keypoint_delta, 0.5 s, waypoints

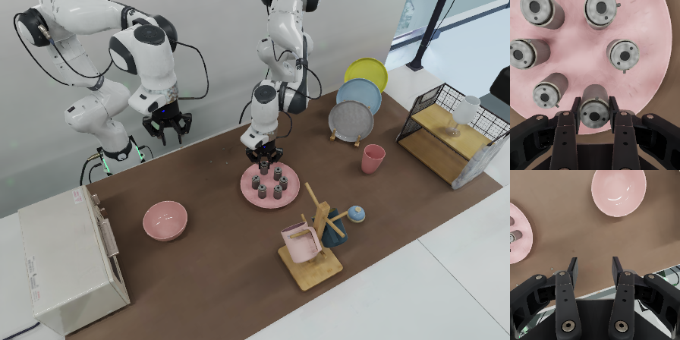R -252 769 736, -2 100 -3, -99 -2 -14, 44. L 34 1030 854, 1 100 0, -100 1 4, 32. Camera 1100, 0 78 63, 100 0 0

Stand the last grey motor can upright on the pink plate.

R432465493500498511510501506 L498519491529500499465501502
